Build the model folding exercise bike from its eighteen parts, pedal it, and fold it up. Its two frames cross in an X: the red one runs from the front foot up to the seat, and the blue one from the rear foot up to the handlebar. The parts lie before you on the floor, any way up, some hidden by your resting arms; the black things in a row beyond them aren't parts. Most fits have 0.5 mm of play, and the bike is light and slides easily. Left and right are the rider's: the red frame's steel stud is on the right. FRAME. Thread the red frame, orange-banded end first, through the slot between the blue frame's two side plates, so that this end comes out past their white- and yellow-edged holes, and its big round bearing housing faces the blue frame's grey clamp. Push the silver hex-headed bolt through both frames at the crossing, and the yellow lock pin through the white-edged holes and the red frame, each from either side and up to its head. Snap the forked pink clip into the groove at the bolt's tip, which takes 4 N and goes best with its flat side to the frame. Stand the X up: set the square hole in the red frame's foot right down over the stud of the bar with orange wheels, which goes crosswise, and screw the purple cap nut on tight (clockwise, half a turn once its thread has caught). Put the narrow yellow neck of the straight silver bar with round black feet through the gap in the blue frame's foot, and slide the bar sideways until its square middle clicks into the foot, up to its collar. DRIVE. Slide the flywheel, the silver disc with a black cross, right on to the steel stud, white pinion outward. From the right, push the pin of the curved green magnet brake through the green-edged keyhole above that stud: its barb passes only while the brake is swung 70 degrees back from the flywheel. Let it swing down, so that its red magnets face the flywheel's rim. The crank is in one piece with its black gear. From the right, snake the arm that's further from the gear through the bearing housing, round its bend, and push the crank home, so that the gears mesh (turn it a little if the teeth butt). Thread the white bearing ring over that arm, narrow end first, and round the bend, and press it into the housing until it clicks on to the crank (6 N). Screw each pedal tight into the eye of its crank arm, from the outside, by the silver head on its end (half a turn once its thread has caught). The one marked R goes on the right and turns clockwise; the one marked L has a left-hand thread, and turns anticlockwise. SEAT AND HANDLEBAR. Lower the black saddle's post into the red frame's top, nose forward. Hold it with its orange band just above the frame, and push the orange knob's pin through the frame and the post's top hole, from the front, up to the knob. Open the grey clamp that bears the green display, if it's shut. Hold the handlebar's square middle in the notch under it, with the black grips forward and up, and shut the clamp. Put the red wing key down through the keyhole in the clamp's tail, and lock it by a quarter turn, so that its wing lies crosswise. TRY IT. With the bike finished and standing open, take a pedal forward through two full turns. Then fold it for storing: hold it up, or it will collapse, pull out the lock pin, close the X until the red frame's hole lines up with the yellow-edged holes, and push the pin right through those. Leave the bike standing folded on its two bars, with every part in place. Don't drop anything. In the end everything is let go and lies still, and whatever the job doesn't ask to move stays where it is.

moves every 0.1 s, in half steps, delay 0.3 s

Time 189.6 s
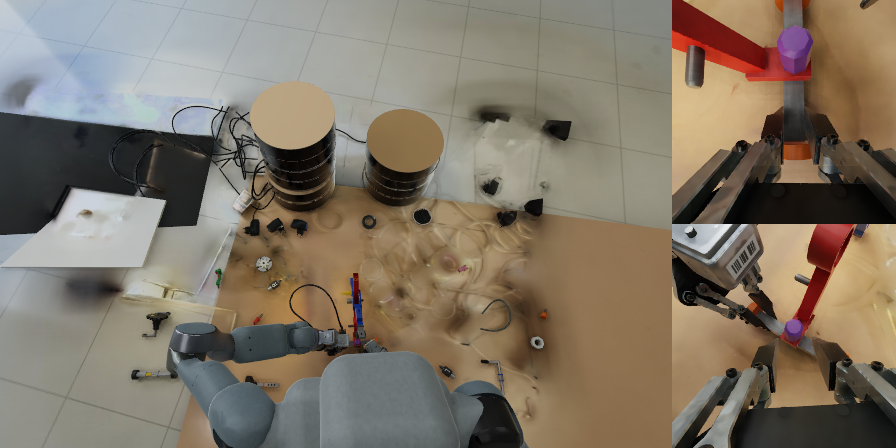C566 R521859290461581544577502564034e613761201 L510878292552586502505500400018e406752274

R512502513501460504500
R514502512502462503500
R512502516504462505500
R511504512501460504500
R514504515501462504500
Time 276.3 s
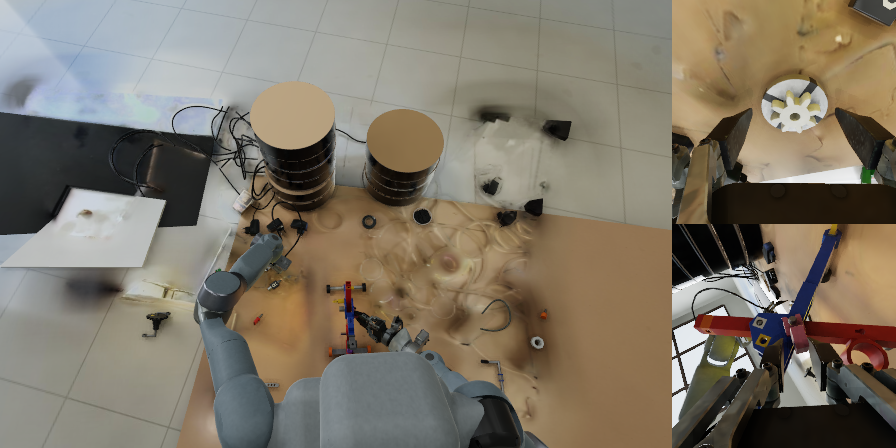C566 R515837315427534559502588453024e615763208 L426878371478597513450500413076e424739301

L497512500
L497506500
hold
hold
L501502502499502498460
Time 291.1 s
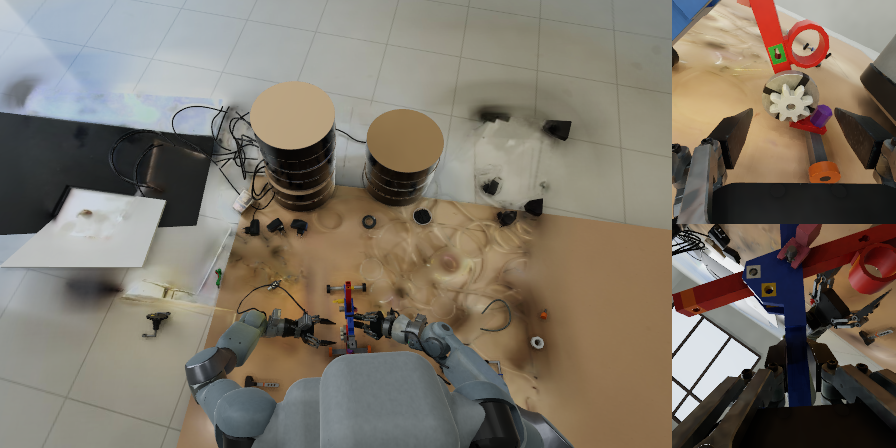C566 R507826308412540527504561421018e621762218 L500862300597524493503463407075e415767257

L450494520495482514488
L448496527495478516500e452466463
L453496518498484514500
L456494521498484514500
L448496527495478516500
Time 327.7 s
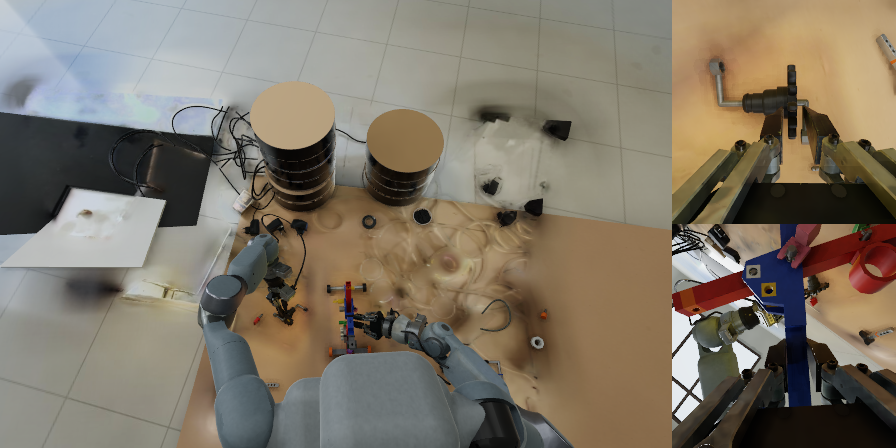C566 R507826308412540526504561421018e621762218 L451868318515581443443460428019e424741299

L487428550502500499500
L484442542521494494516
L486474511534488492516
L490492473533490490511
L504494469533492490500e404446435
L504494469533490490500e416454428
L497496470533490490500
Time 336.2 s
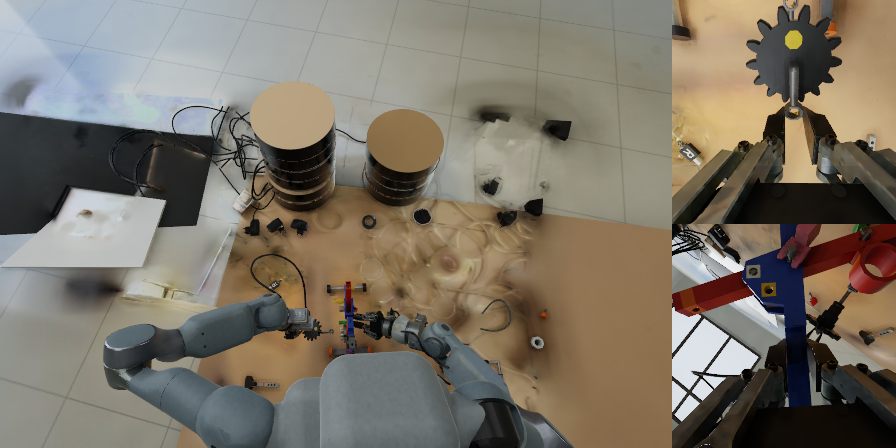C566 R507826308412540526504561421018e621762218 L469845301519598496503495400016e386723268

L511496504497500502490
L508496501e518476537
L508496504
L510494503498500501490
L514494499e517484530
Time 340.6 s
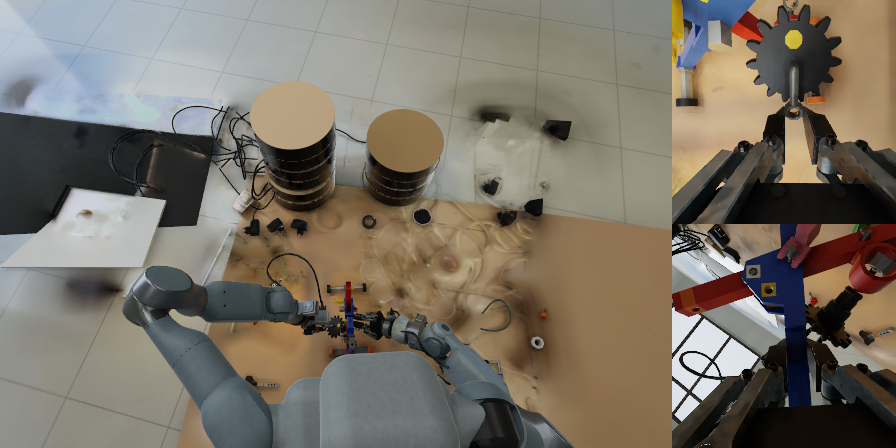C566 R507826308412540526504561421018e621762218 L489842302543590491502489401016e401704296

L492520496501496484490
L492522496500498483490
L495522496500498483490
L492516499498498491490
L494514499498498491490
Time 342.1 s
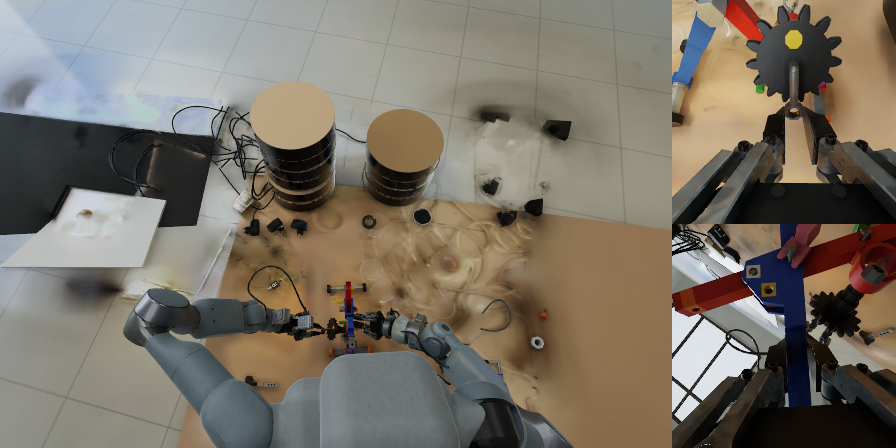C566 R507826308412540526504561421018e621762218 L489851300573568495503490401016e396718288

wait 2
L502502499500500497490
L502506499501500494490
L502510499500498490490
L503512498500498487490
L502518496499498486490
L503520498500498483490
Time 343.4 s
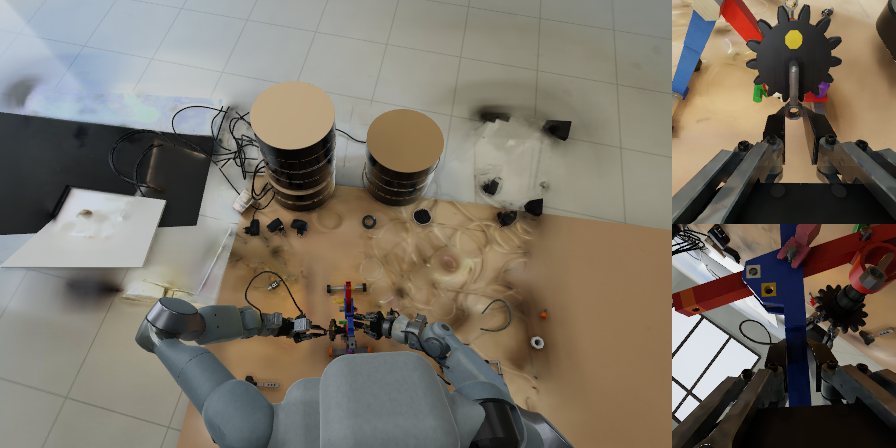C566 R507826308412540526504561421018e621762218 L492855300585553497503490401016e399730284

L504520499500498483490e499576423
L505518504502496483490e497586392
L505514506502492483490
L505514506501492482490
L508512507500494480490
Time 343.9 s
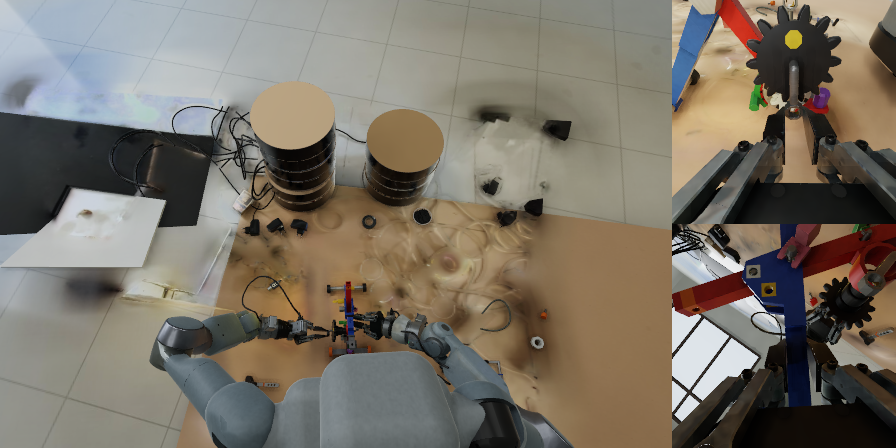C566 R507826308412540526504561421018e621762218 L494858299593538498502490401016e402746273

L503510508499492488490
L503508508499492496490
L508504504
L512500503500500497490
L512500499e517516482
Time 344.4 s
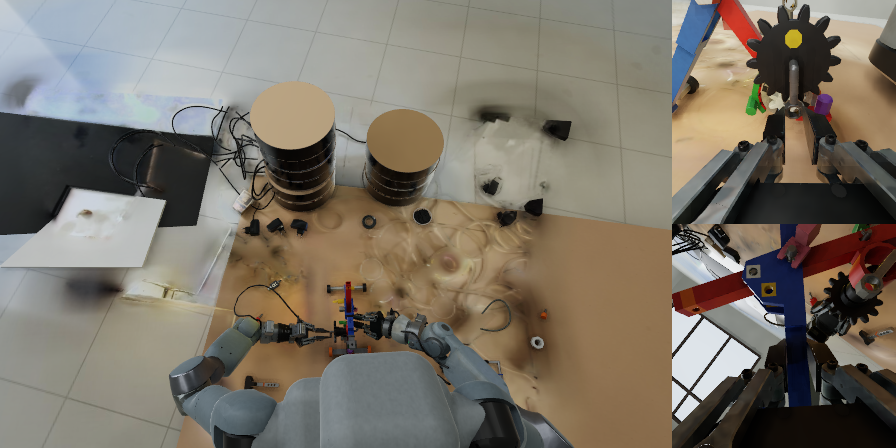C566 R507826308412540526504561421018e621762218 L496860299597525501503490401016e409765251

L510502500e513514480
L505500504
L504500502
hold
hold
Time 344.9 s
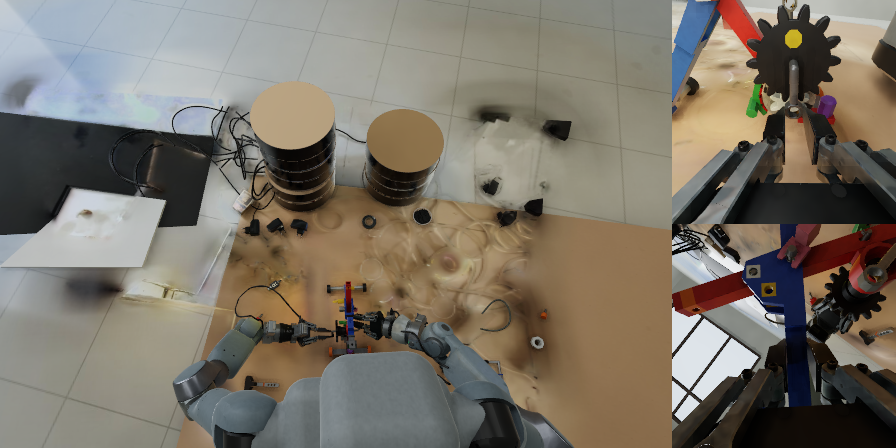C566 R507826308412540526504561421018e621762218 L498860299597524501504490401016e411767249

hold
hold
L500500497494500499490
L499500496489500498490
L499498498486498498490
L499498498483498498490
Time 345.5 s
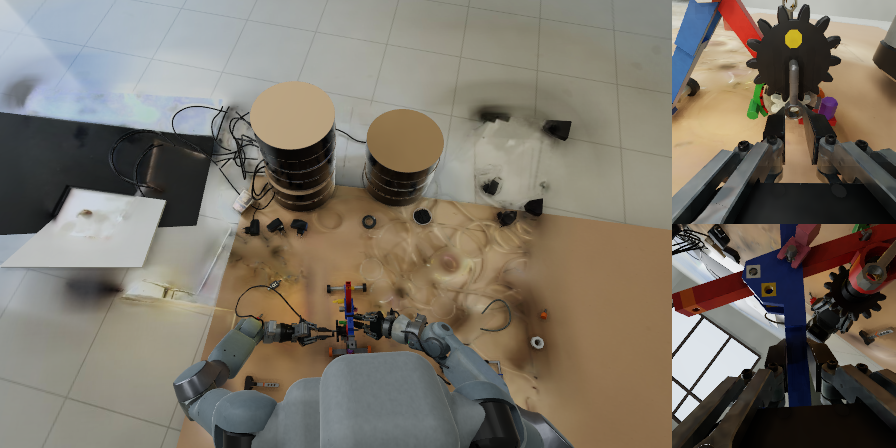C566 R507826308412540526504561421018e621762218 L498860299597524501504489401016e412768249

L499498496482500499490e514510495
L499500496482500499490e515510496
L498498501485498496490
L498500497489500498490
hold
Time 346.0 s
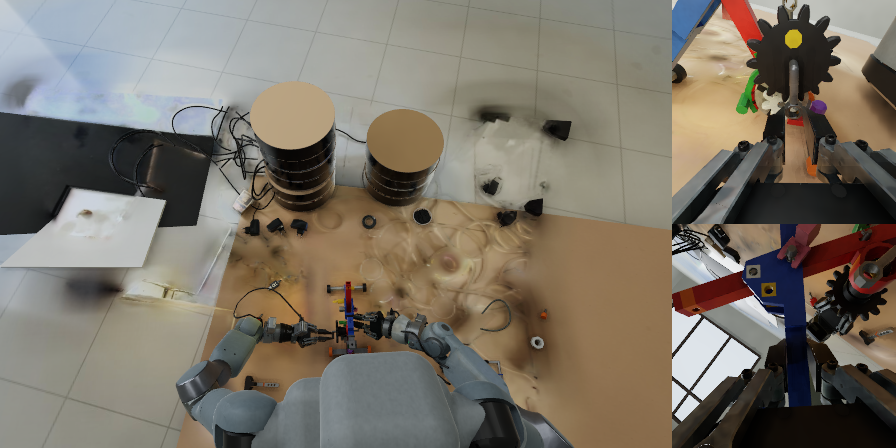C566 R507826308412540526504561421018e621762218 L498860298597522498503475403016e413769249

hold
hold
hold
hold
hold
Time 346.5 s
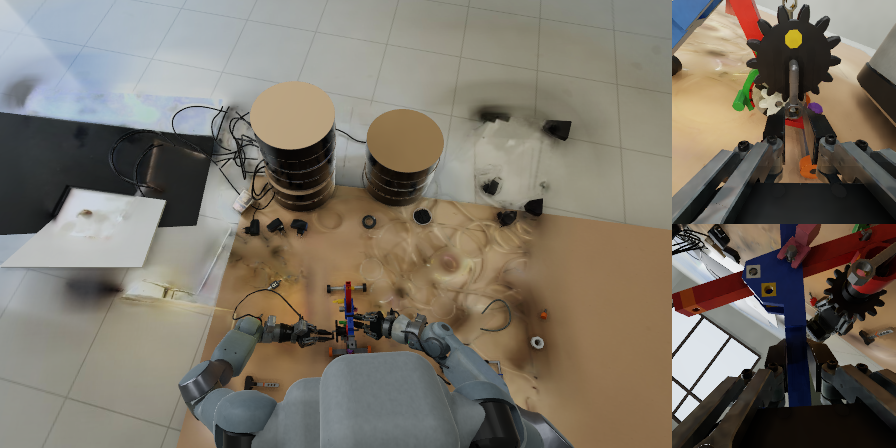C566 R507826308412540526504561421018e621762218 L498860297598521497503468405016e415769249

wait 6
L497502500
hold
L501502502
L506500501
L506500501
L507500500
L509502498
L509502498
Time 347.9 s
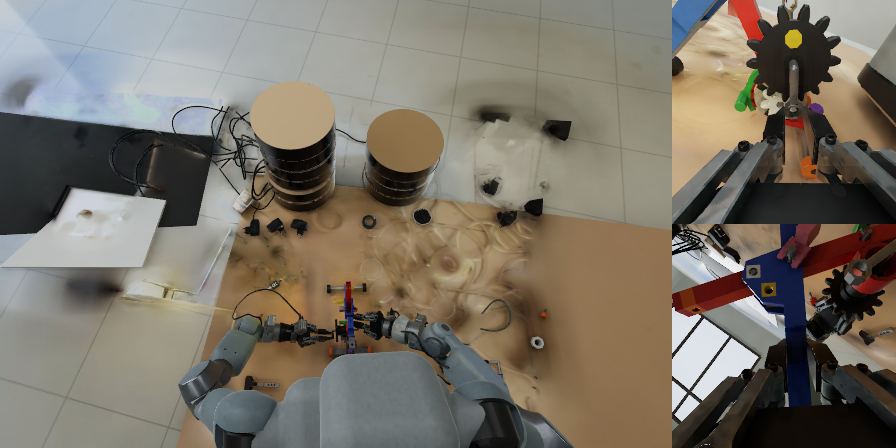C566 R507826308412540526504561421018e621762218 L498860298598521497504468405016e415769249

L509500498
L506500498
L503500498
hold
hold
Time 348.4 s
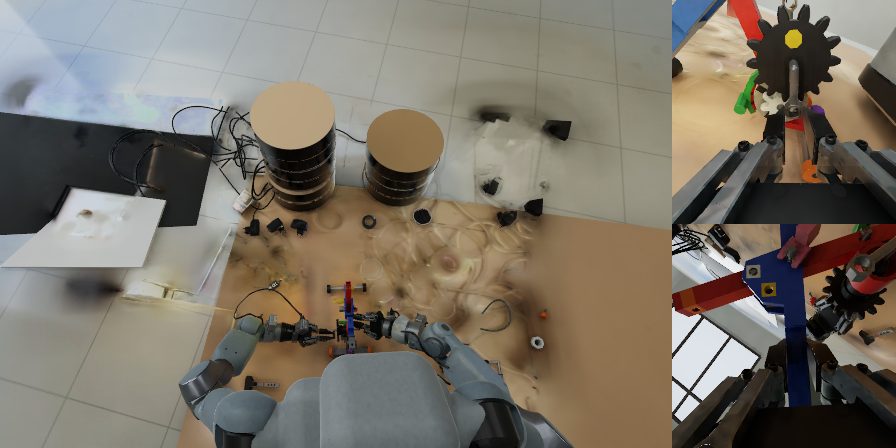C566 R507826308412540526504561421018e621762218 L499860298598521497504468405016e415770249

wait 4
L507500500
L513500500
L513500500
L508500501
hold
hold
hold
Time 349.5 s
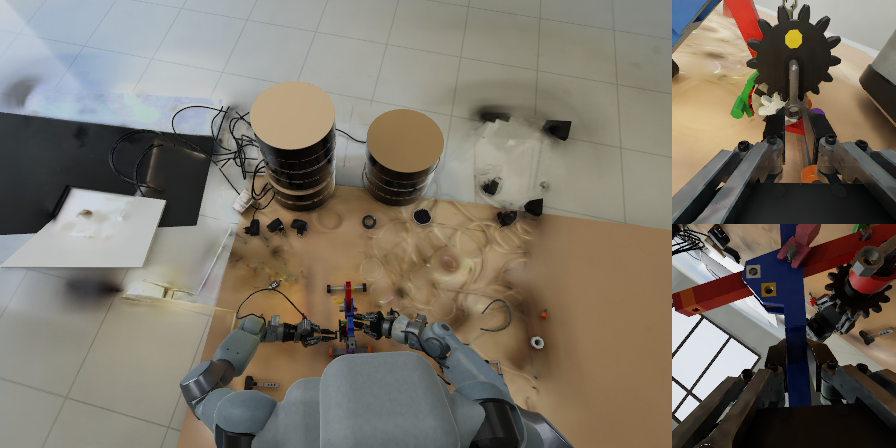C566 R507826308412540526504561421018e621762218 L501860298598521497504468405016e415770249

L506500501
L513500500
L513500500
L506500501
hold
hold
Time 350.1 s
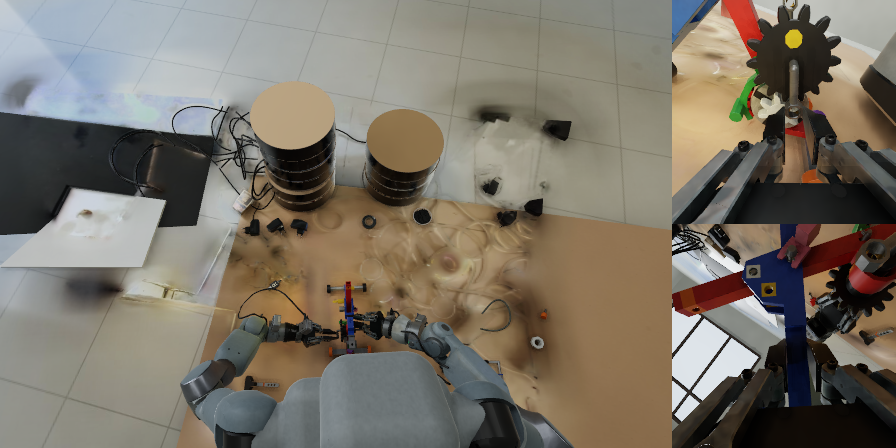C566 R507826308412540526504561421018e621762218 L503860298598521497503468405016e416770249

hold
L502500499494500499490
L503498498490500500490
L502498496484500499490
L502496493479502498490
L501496492477502500490
L501494492476500498490
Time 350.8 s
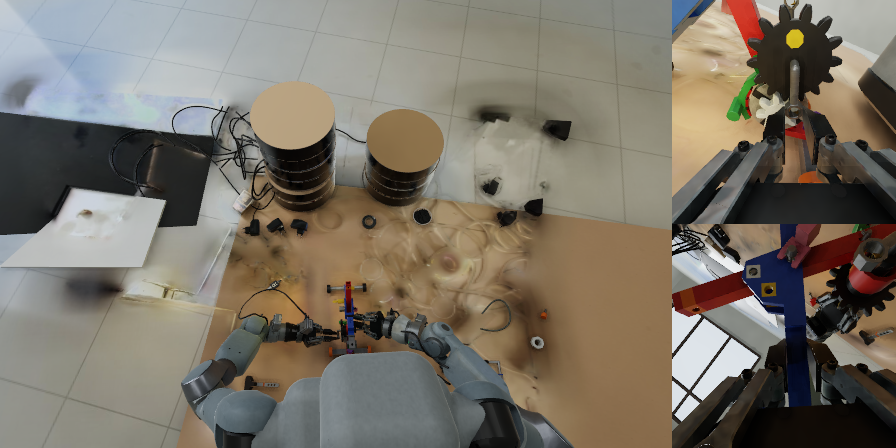C566 R507826308412540526504561421018e621762218 L503860297598521496504463407016e416770250

L501494492473500498490
L501494492472500499490
L500494493474502499490
L501494494477500500490e502496519
L502494496484500499490e499494518
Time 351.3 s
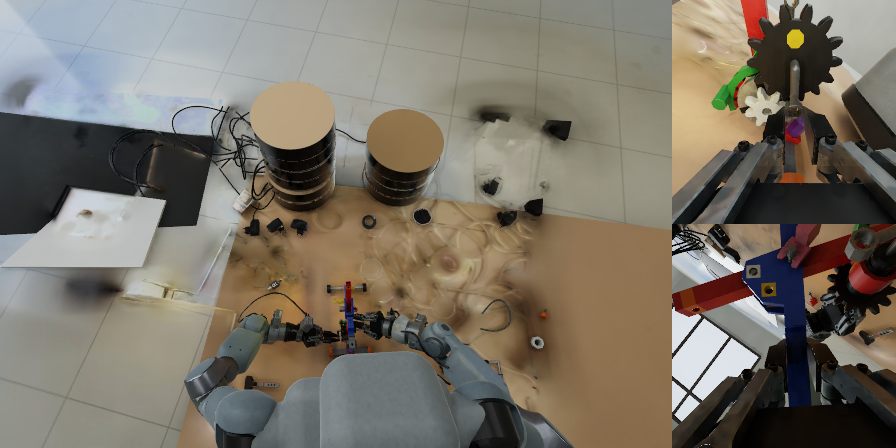C566 R507826308412540526504561421018e621762218 L503859295598518491503443418016e418771251

L501496494489502498490
R499500498500500500514
R499500498500500500513
R500500500500500500511
hold
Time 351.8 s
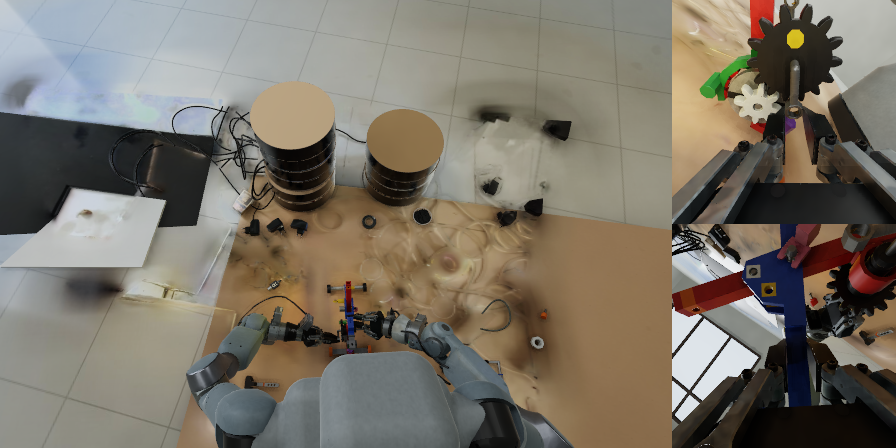C566 R507826308412540527504561421018e621762218 L503858294598516488502430428016e418770254

hold
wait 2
R520494493
R533488488
R537488490e520476483
R521492494e508488487
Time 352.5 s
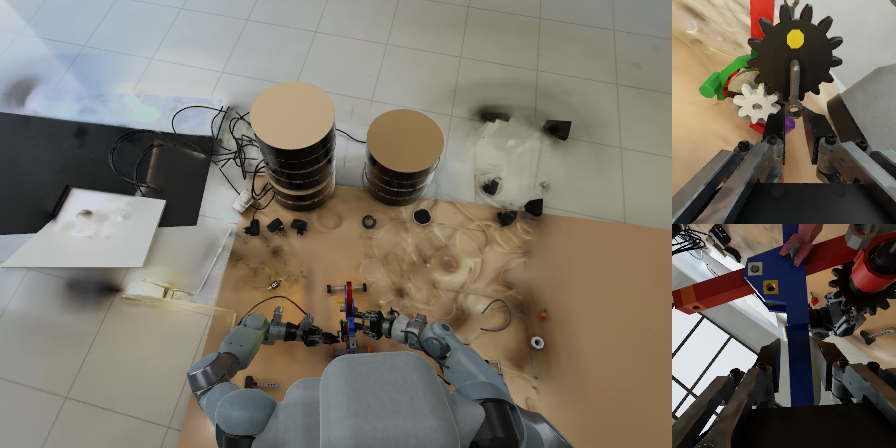C566 R507825308412539526503561421030e622762217 L503858294598516488502430429016e418770254

R518494497500502500532
R519494496500500500532 Le494492512
R521494494499500498523 Le492492513
R518494497499500498507
R515494496
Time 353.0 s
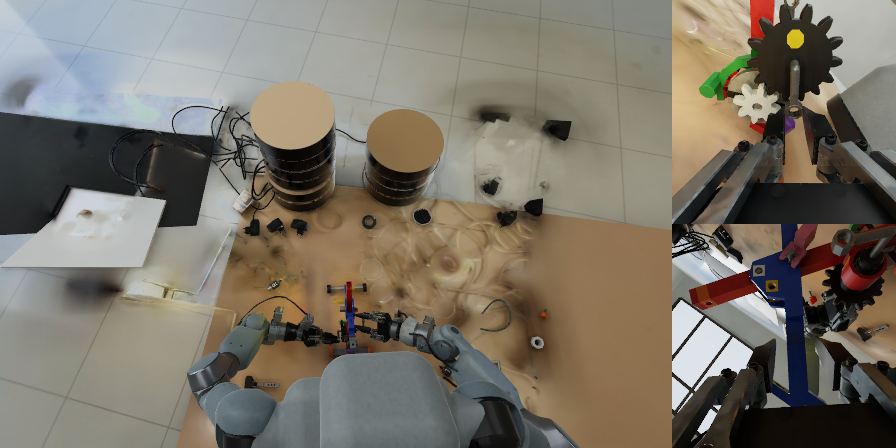C566 R513823306412539527503561421047e625758215 L504858293598515488502430429016e418770255

R516496495
R516494495
R513496498
R506498501
hold
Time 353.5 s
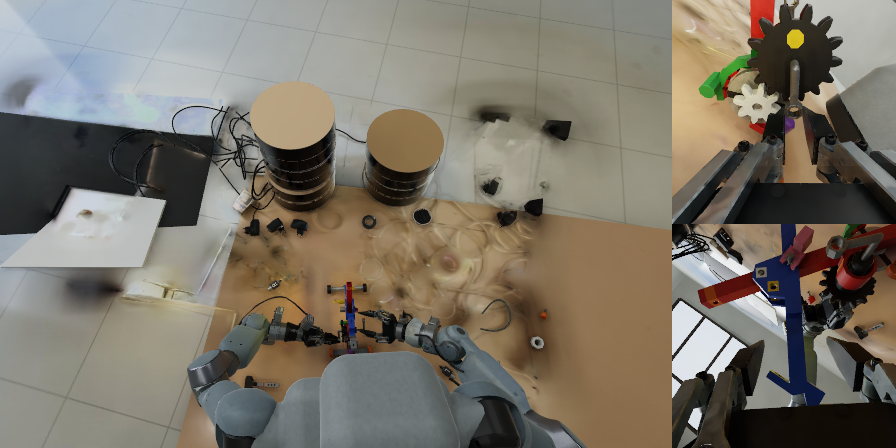C566 R517821305412539526503561421062e628755214 L504858293598515487502430429016e418769256

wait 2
R508504504502502499500e500498497
R523520508504502492500e501498494
R545544514505504484500e501496494
R570566523508506477500e501496492
R596584528509508468500e500494490
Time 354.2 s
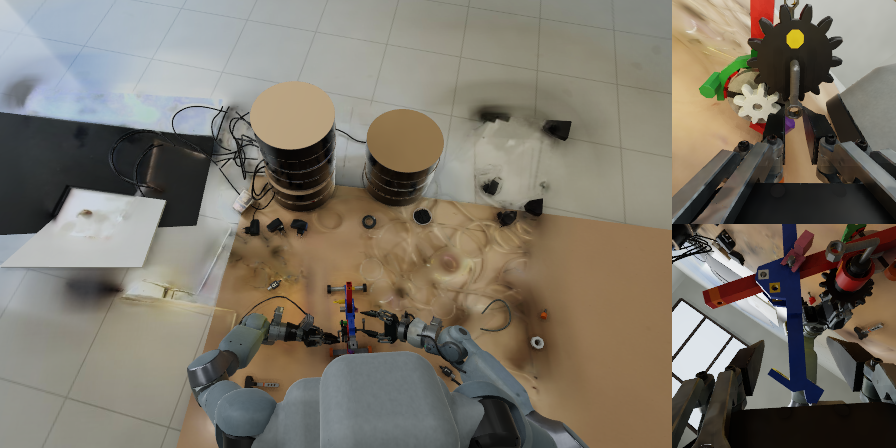C566 R519821305413540527504561421062e629753213 L504858293598515487502430429016e418769256

R620594530510510463500e500492487
R642600529512510459500e501490484
R664604525511508454500e501490484
R686602518510508450500e502490483
R702594513510508447500e501488482
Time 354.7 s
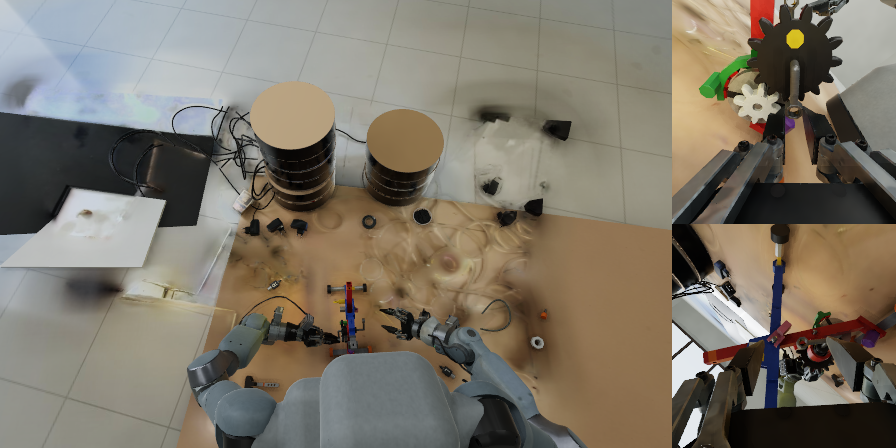C566 R540839311427558536517566427062e629752211 L504858293598515487502430429016e418769256

R713586500509506446500e501486482
R723574490506502445500e501486482
R728560476504500445500e501486482
R727544469504500445500e502484479
R720532457502498446500e500484480
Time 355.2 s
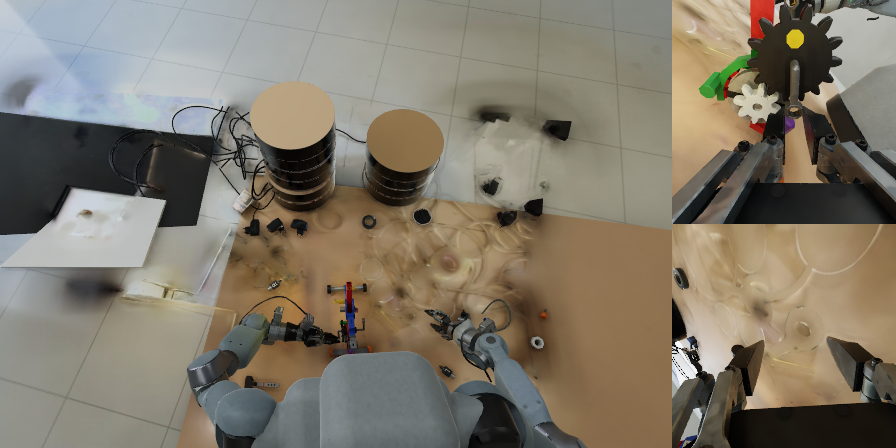C566 R589863315461580545544560433062e629749206 L504858293598515487502430429016e418769256

R709520448497496450500e501486482
R697510442495494454500e501486484
R678500441495494456500e501486484
R660494437493494460500e502486486
R638490441493494468500e500488487
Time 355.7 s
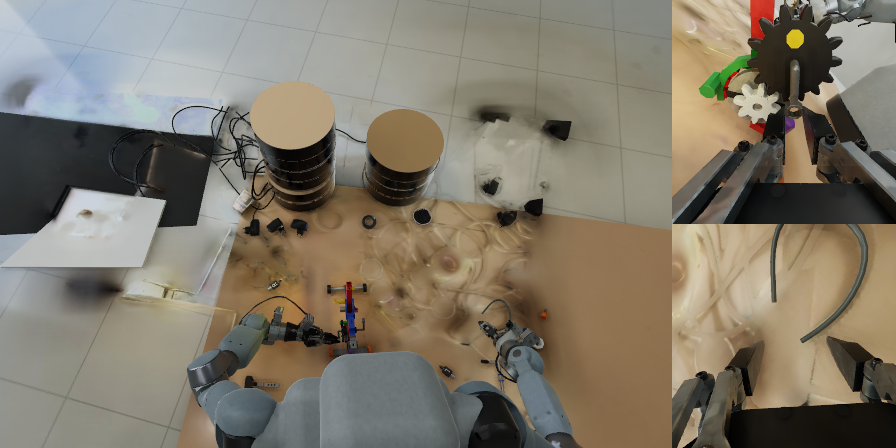C566 R643871306500589546571533437062e629746202 L504858293598515487502430429016e418769256

R618488447492496473500e500490490
R594488455493496478500e501492492
R566490465495496484500e501494494
R540494477496498491500e500496497
R519498488e500498500
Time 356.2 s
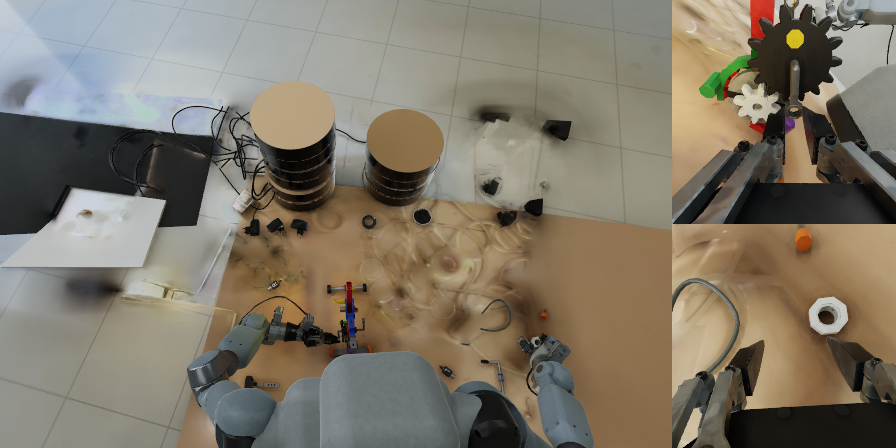C566 R678869293524587542581506441062e629743199 L504858293598515487502430429016e418769256

R508500497
R506500498
R504500499
hold
hold
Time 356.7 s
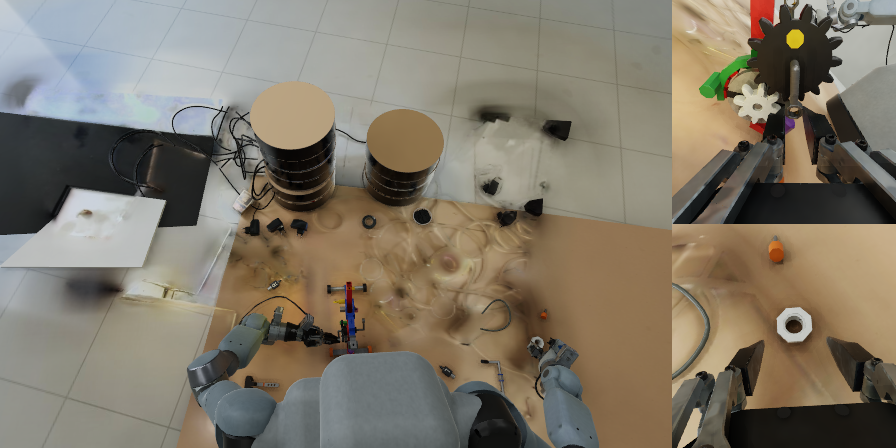C566 R685868289528587541582500443062e629742198 L504858293598515487502430429016e418769256

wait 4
R506514508502500499493
R512526516503498498493
R510530517503498498494
R508524511
R506520508
R505518506
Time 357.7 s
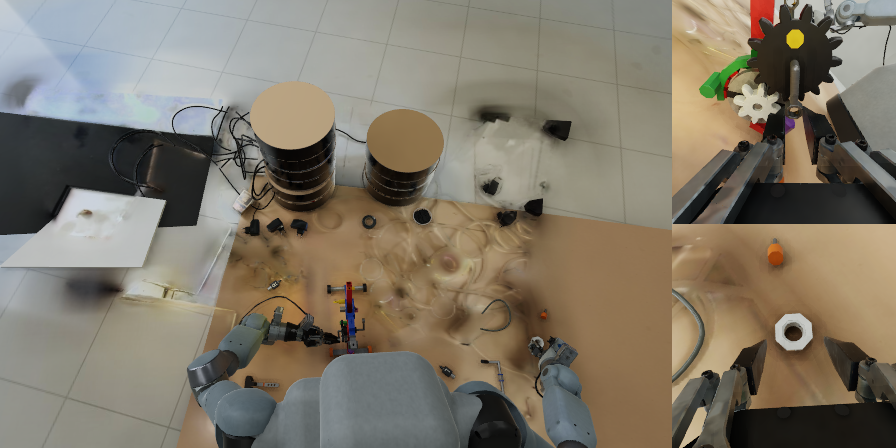C566 R687871291529586542582500443056e629745201 L504858293598515487502430429016e418769256

R504516505
R501512504
R501514504
R501514504
R500512503
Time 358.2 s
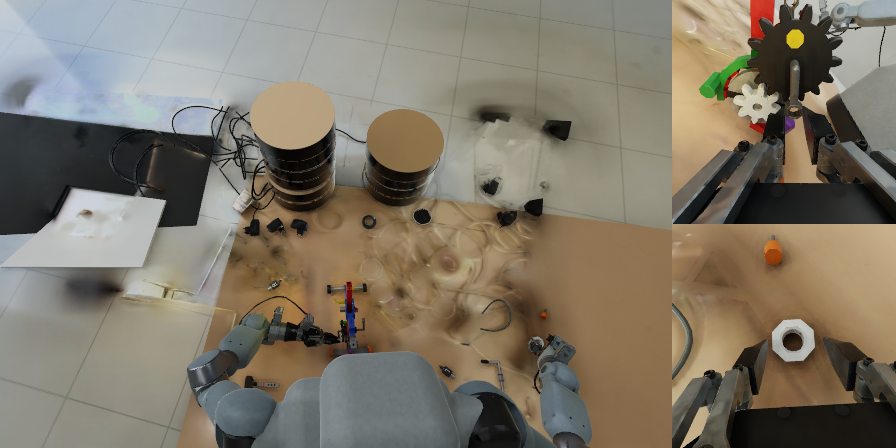C566 R689875293530586542582499443055e629748205 L504858293598515487502430429016e418769256

R498510501
R497506500
R497504500
R497502500501500502460
R497502500501500502460
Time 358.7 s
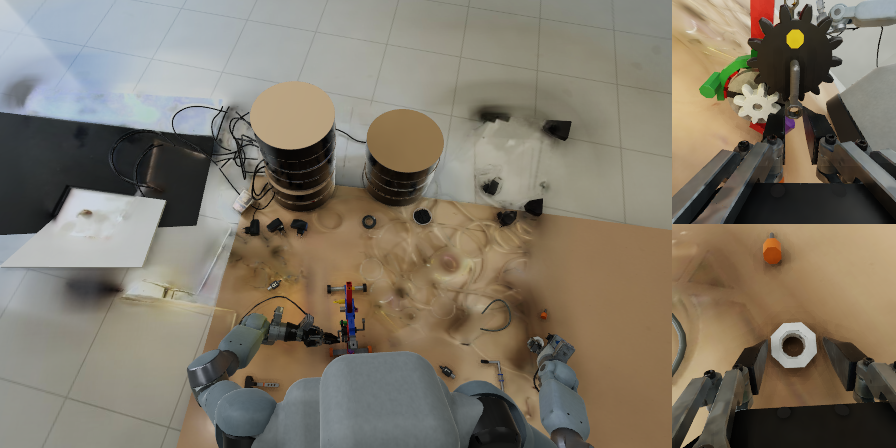C566 R689877294530586542582499443055e629750208 L504858293598515487502430429016e418769256

R497502500500500500460
R497502500500500500460
R497502500500500500460
R497502500500500500460
hold
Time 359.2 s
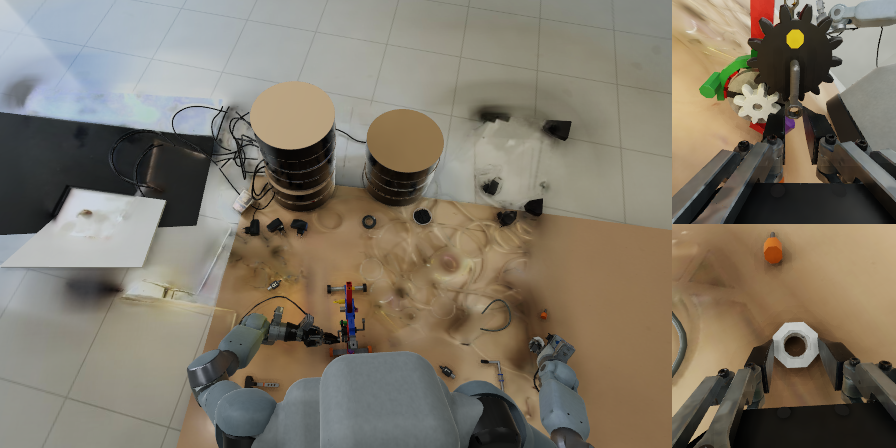C566 R689877295529586543583500444041e629749207 L504858293598515487502430429016e418769256

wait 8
R499454498
R499406498
R478408511498494501490
R450438520498486504490
R438462517496486508490
R442470516496486508490
R437474522496486508490
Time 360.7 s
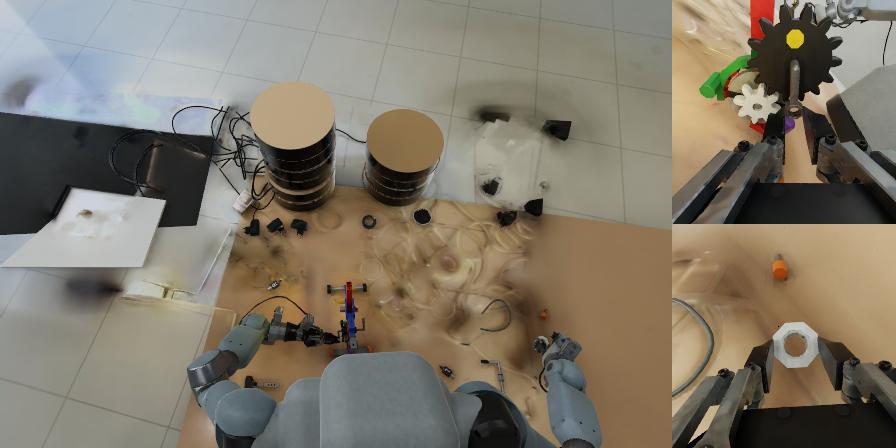C566 R685865294527587541584500445041e632741201 L504858293598515487502430429016e418769256

R430480520496486508490
R455484516498490504490e526468511
R455484514496488505490e530462517
R442486509492484506490
R427486512494484509490
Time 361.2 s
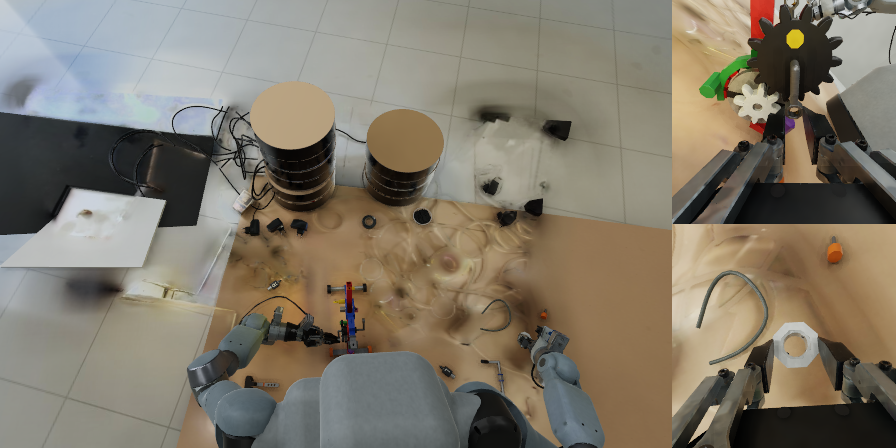C566 R669860297516590540589504455041e634736198 L504858293598515487502430429016e418769256

R452488513498490507490
R452488513496490505490e529464526
R438486514495486506490e536456535
R425484514493482508490
R450490507495490506490
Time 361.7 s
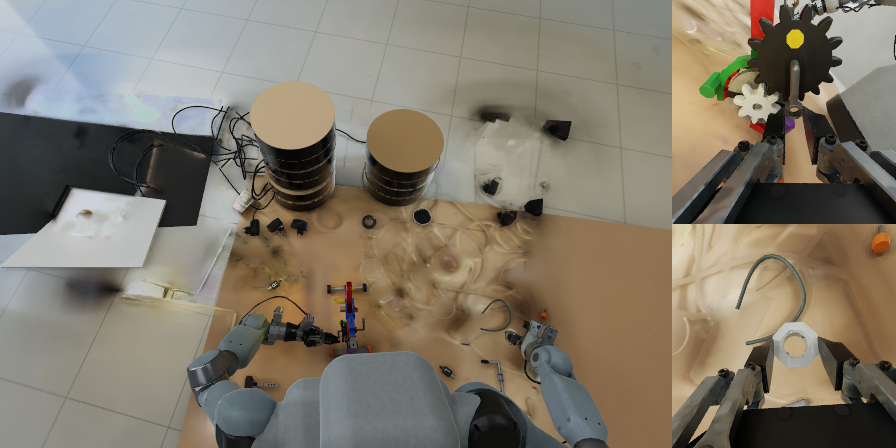C566 R655857300507593537593508463041e639730201 L504858293598515487502430429016e418769256

R451488512496490505490e523472530
R441486514495486506490e529464546
R426482515494482509490
R450490507496490505490
R450488513496490505490e518474541
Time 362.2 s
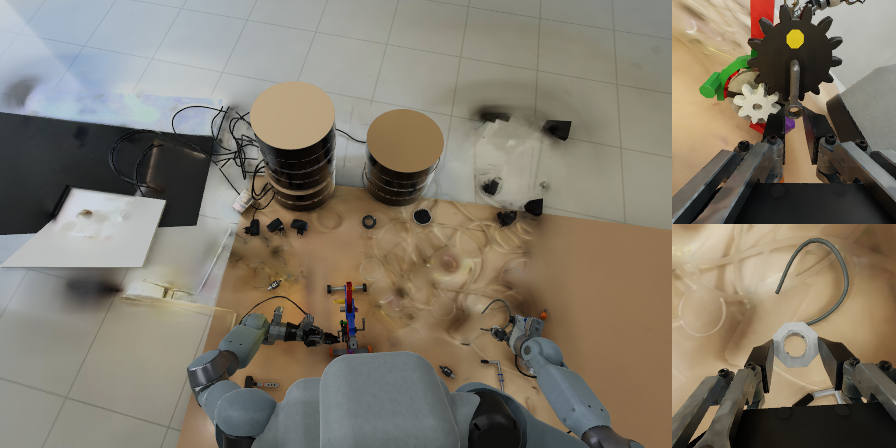C566 R641855302498594533595512473042e645723209 L504858293598515487502430429016e418769256

R436486515496486508490e525468556
R427482520496482508490
R450488510496490505490
R450488513496490505490e514482545
R439486516495486506490e514480555
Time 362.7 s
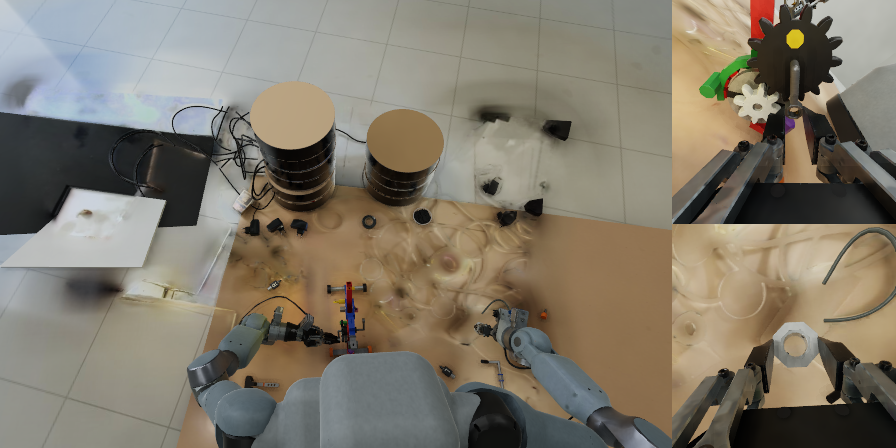C566 R625852304488595528597517483042e650717219 L504858293598515487502430429016e418769256

R429482518494484509490
R451488512496490508490
R452486516498490507490e504500529
R436486515496488508490e502508533
R426482518496484508490
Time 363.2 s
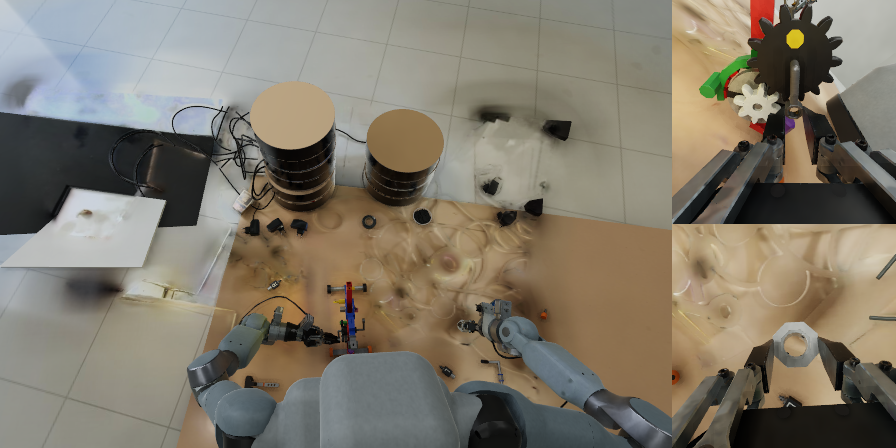C566 R611850306480596521597522492042e651716228 L504858293598515487502430429016e418769256

R451486514496490505490
R449486516498490507490
R439486516496488508490e496520528
R427482520496486511490e499512546
R454486515498490504490
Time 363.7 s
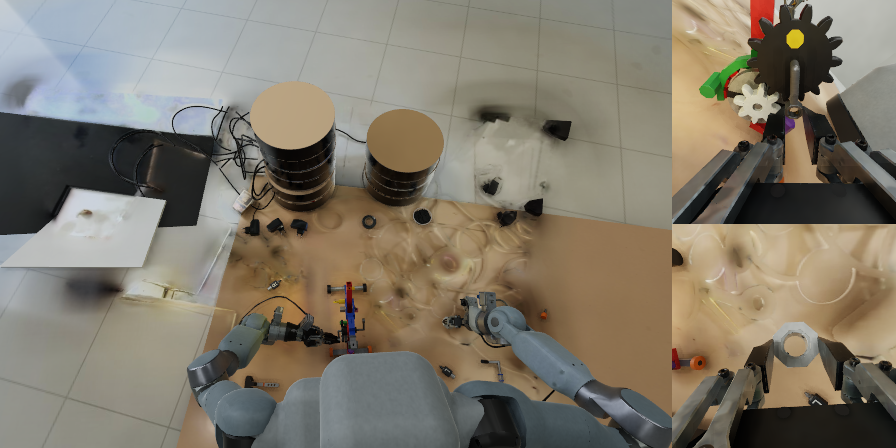C566 R597847308473595514596528501042e651721232 L504858293598515487502430429016e418769256

R455486516498490504490
R438486511494486509490e501490564
R430482517494484509490
R462488516498490504490
R462488516498490504490
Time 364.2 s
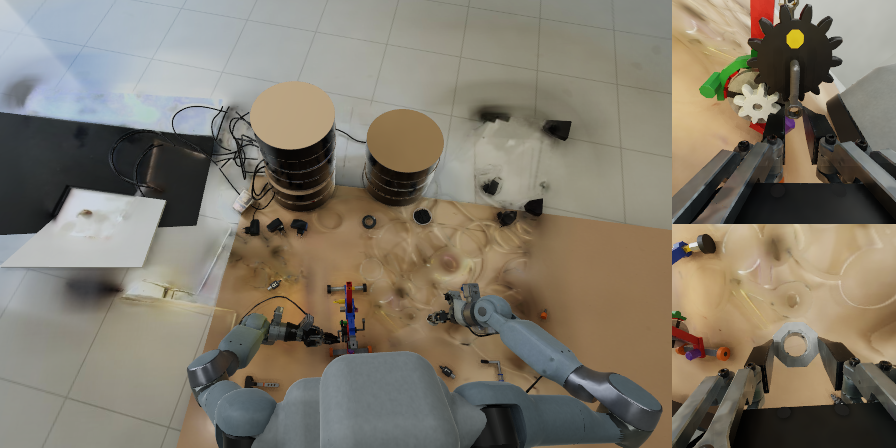C566 R581845311465593507593534509042e650724241 L504858293598515487502430429016e418769256

R444488512495488506490
R429484518494486509490
R456488515496490505490
R461490514498490504490
R445488514495488506490
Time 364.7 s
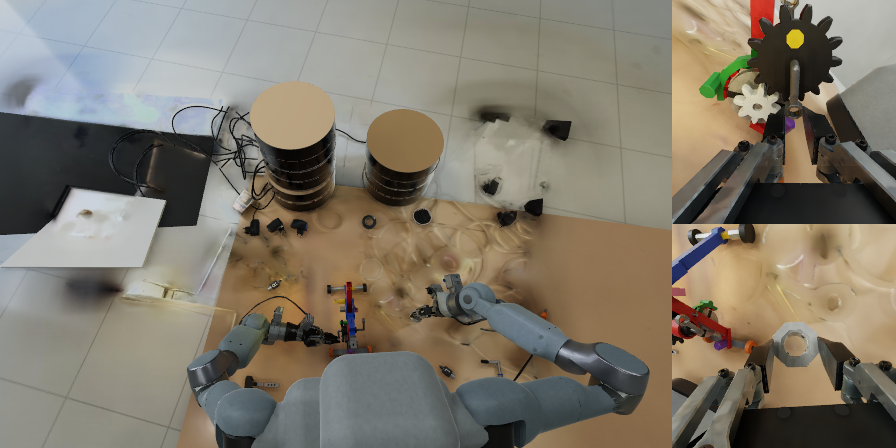C566 R566842313458591499589541517042e649723257 L504858293598515487502430429016e418769256

R429484516494486509490
R462490516498492504490
R461490514498492504490
R444488512495488506490e467480575
R430484517494484509490e455476589
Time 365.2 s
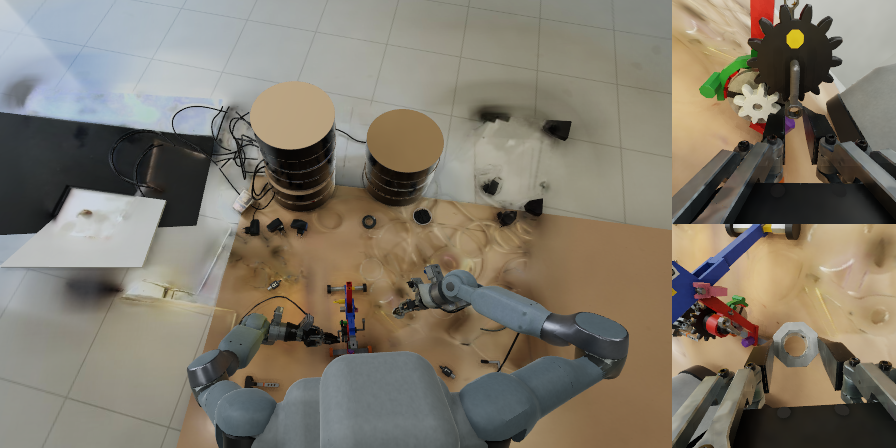C566 R551839316454588490585547525042e644721274 L504858293598515487502430429016e418769256

R463490518498490504490
R463492518495492504490
R447490512495490506490
R443488518496490508490
R458490514496492505490e458480551
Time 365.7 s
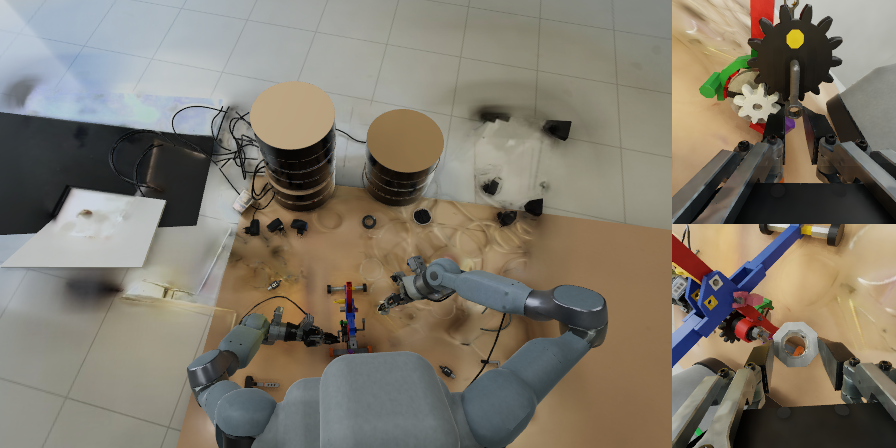C566 R538836318450585482579553531042e636718289 L504858293598515487502430429016e418769256

R481496512e470476537
R488504501498498501490
R488512491
R484514489500498503490e476488525
R487512490e474480529
